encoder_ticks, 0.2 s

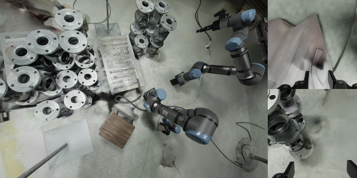R joints -72 -54 -112 -78 82 16, 376 -316 594, 47 0 -88, 0 -100 -1, 88. L joints 108 -123 -141 -6 90 64, -398 275 42, 0 0 -100, 73 69 0, 36. Camera 139 709 1172, 4 -27 -96, -47 -85 22
1233,1437,778,1166,2977,2234,88,3271,650,448,1975,3072,2773,36

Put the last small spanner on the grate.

1233,1437,778,1166,2977,2234,88,3270,641,452,1982,3072,2772,36
